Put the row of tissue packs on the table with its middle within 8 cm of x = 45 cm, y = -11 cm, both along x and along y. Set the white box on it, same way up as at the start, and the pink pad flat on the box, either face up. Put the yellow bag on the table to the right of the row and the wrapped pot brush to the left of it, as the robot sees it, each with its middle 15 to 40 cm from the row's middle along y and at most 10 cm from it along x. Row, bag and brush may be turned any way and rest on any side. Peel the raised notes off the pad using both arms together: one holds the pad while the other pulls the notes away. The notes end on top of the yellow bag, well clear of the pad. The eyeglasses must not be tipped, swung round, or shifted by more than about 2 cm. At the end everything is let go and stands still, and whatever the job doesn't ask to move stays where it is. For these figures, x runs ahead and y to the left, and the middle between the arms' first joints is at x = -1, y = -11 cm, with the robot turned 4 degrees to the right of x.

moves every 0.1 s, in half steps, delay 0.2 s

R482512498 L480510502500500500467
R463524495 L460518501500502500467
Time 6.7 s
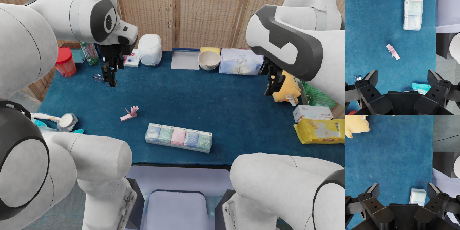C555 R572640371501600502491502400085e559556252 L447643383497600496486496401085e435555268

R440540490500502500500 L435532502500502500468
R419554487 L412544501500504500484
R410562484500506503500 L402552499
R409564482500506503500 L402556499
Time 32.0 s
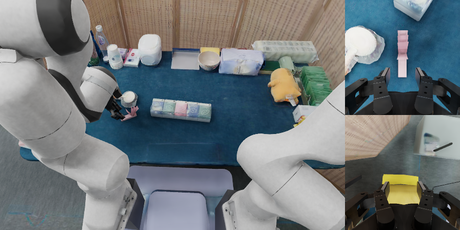C555 R701696367503600496499496400050e609572324 L437703388531594514542500409045e436550322

R503514516510496505500
R503512516510496505500
R503508516511496506500
R502502517511496506500
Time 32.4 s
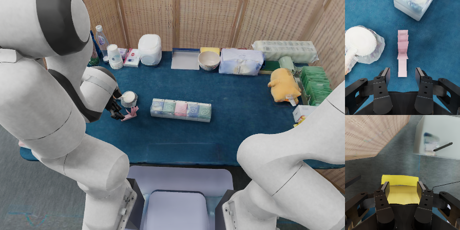C555 R701698367503600495499496400050e610573325 L436703388531594514542500409045e436550322

R502498517511496506500
R503496516510496505500
R503496516510496505500
R503496516510496505500
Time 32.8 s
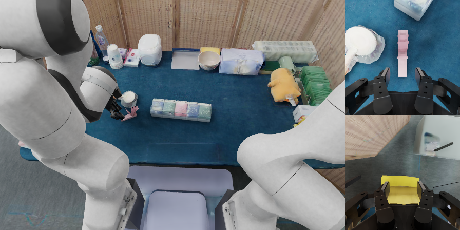C555 R701699367502600496499496400050e610573325 L436703388531594514542500409045e436550322

R501498516510496505500
R501498516508496506500
R501498513508496506500
R501498513508498506500
R499500511508498506500
R499500511507498505500
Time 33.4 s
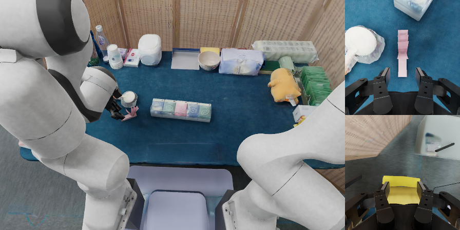C555 R702698368502600497499497400050e610573325 L436703388531594514542500409045e436550322

R498500510505496506500
R498500513505496506500
R498500513505496506500
R497498511505498506500
R498498510505498506500
R498498510505498506500
R498498510505498506500
R498498510505498506500
R497498508505498506500
R497498508504498504500
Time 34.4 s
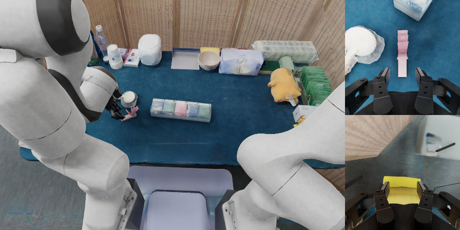C555 R702699368502600498499498400050e610574325 L437703388531594514542500409045e436550322

R496500504
R496500504
R496500504
R497520503
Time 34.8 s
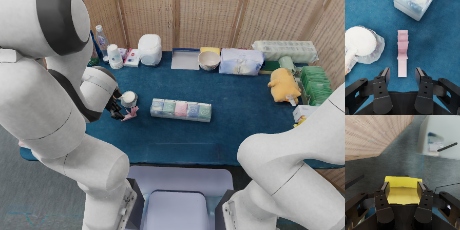C555 R702698369502600499500499400050e611574325 L437703388531594514542500409045e436550322

R499540501
R496554501
R493564501
R480548505
R467528505
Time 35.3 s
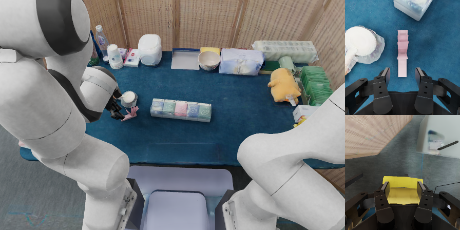C555 R701703368500600498500498400050e612576325 L437703388531594514542500409045e436550322

R446508505
R426496504
R405488502
R387482499
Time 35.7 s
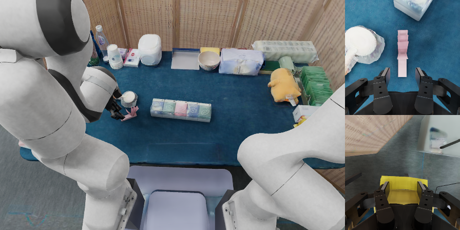C555 R698710369500600498500498400050e613578327 L437703388531594514542500409045e436550322

R374480494503506500500
R370478493503506500500
R370480487503510500500
R371480484503512500500
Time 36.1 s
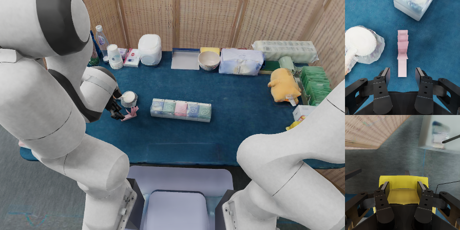C555 R689711370500600499502499400050e609574327 L437703388531594514542500409045e436550322

R374480482501516499500
R372480480501518499500
R375480480501520499500
R375480480501520499500
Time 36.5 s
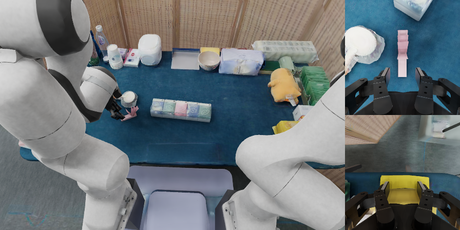C555 R672710369500600499498499400050e602567325 L437703388531594514542500409045e436550322

R377482479501520499500
R375482480501520499500
R375482483500520500500
R375482483500520500500
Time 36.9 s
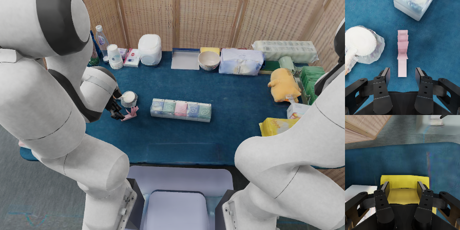C555 R657710368500600500489500401050e595563323 L437703388531594514542500409045e436550322

R378482486501520499500
R379482487501518499500
R377484489501518499500
R379484490501518499500
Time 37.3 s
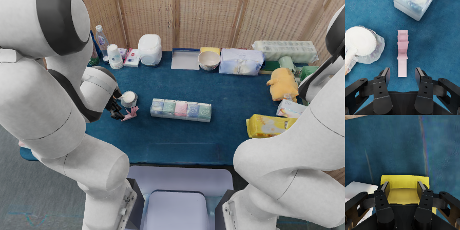C555 R644710368499600499481499402050e590559321 L437703388531594514542500409045e436550322

R386484492500518497500
R396484494500516497500
R431464489500510497500
R464444484
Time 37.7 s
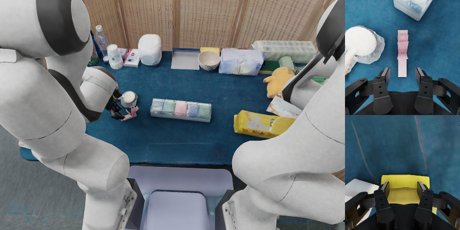C555 R628710369499600499472499404050e583556319 L437703388531594514542500409045e436550322

R497422481
R511406482501500499500
R520410498500492500522
R527422519500486500522
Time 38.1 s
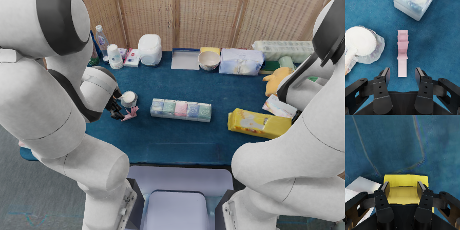C555 R625705369500600500470500405050e579554315 L437703388531594514542500409045e436550322

R535446539500478500520
R542468551497474500507
R545484554496472501500
R546498555494472500500
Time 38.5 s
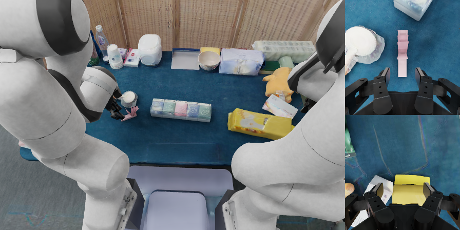C555 R630693374500600502475502403072e577551308 L437703388531594514542500409045e436550322

R541506552494474503500
R535512549494478503500
R526512541496482504500
R522510537496484504500
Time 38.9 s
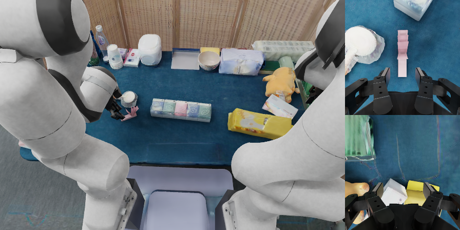C555 R637690382502600502488502401072e579553313 L437703388531594514542500409045e436550322

R514510531497486503500
R509512525497488503500
R505516517498492504500
R502518511498494504500
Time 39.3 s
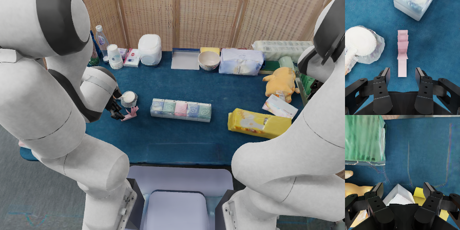C555 R642691388502600501495501400072e581555318 L437703388531594514542500409045e436550322

R501522507498494504500
R498522504498496504500
R497518503
R494520503
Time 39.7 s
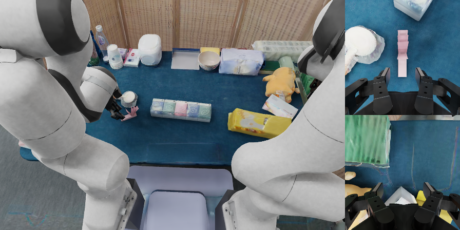C555 R643693390502600500498500400072e583557321 L437703388531594514542500409045e436550322

R494520503
R496518501
R496514501
R497508503
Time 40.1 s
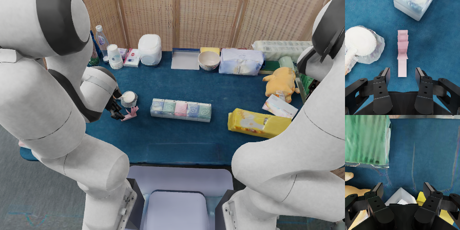C555 R643695390501600500498500400072e584558323 L437703388531594514542500409045e436550322

R497506503
R497504503
R497504503
R497504503
R496506501
R496506501
R496506501
R496506501
R496506501
R497504500
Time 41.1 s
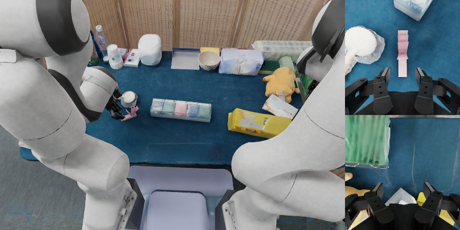C555 R643696391500600499498499400072e584558323 L437703388531594514542500409045e436550322

R499504499
hold
hold
hold
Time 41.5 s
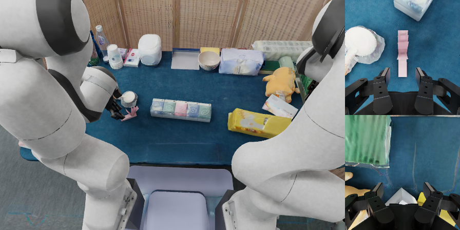C555 R643697391500600500499500400072e584559324 L437703388531594514542500409045e436550322

hold
R490500501500506500500
R481498503500514500500
R466498507500528500500
R451498509499540499500
R440496511499550499500
R431494510499554499500
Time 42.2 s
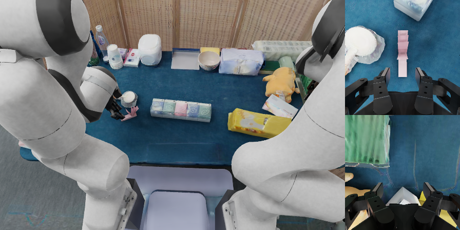C555 R641697392499600500493500400072e584559324 L437703388531594514542500409045e436550322

R434490508499554499500
R439484504500552497500
R446480500501548499500
R452478494501544499500
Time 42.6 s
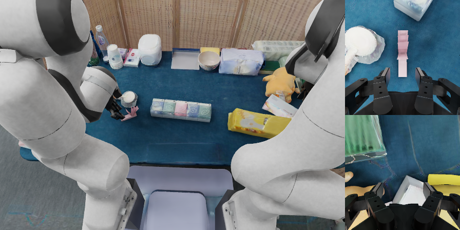C555 R634698395499600499472499404072e582559325 L437703388531594514542500409045e436550322

R458478492501538499500
R462480491500534497500
R466480492500530497500
R469482493499528499500
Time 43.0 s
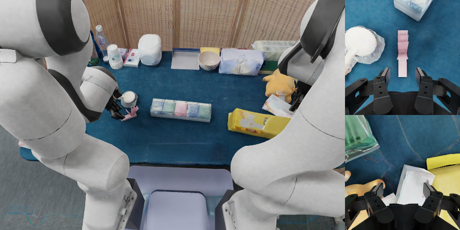C555 R627698397499600500451500413072e579558325 L437703388531594514542500409045e436550322

R478482490499520499500
R479482489499518499500
R477482489499520499500
R478482487499518499500
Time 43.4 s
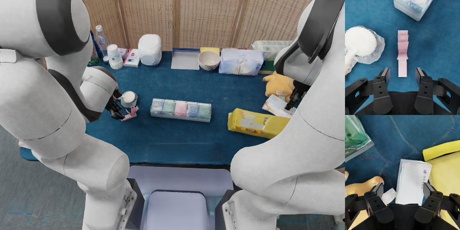C555 R624698397499600500442499418072e578557325 L437703388531594514542500409045e436550322

R477482489501518499500
R475482490501518499500
R479482489501516499500
R482482489499512499500
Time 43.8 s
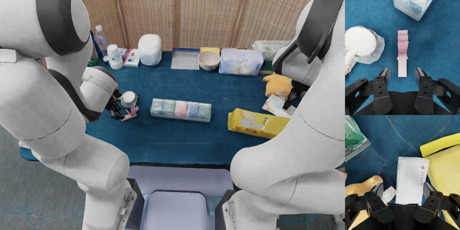C555 R622698398499600500437499422072e577557325 L437703388531594514542500409045e436550322

R487482488499510499500
R488482487499508499500
R491482487499506499500
R491482487499506499500
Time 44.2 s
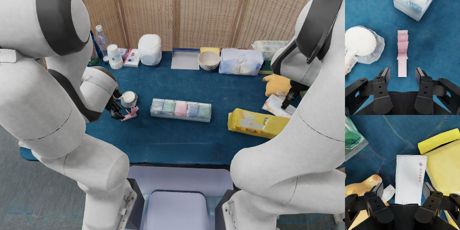C555 R621698398499600500435500424072e577557325 L437703388531594514542500409045e436550322

R489482488499506499500
R489482488499506499500
R488482487499506499500
R489482488499506499500
R491482487499506499500
R491482487
R491482487
R489482488
R488482487
R489484488
R491486487
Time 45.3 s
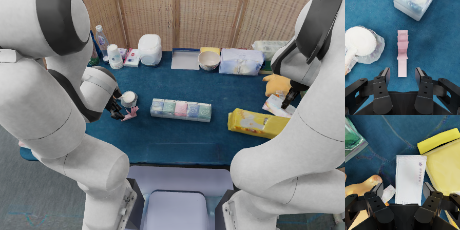C555 R621698398500600500434500425072e576557324 L437703388531594514542500409045e436550322

R494488487
R494490487
R494490487
R494490490
R494488490
R494488490
R494488490
R494488490
R492492483499506499495 L500510500
R493494477499506499495 L500520500
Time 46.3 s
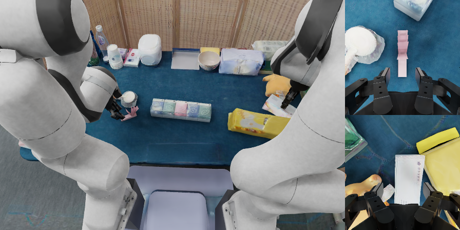C555 R620697398500600500433500425072e576556324 L437703388531594514542500409045e436550322

R494502476499506499500 L500528500
R498508477 L499534501499504501500
R501518486 L496540501497506503500
R502524493 L496542504497506503500
